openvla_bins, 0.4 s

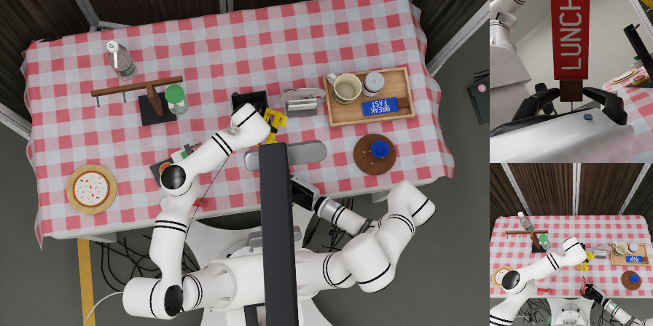R 78 84 1718, -91 15 -39, -38 -69 62, 29, tips 2 74 129, 4 126 136, -8 89 82, -26 88 79, -46 93 78. L 62 -94 1676, 81 22 55, -50 -24 83, 62, tips -3 56 133, -3 136 141, 9 85 83, 27 86 78, 45 93 75. Camera 1814, 0 -17 -99

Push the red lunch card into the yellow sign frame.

90 136 116 50 94 148 0 128 128 128 128 128 128 128 128 128 128 128 128 128 128 128 128 128 128 128 128 128 42 128 128 128 128 128 128 128 128 128 128 128 128 128 128 128
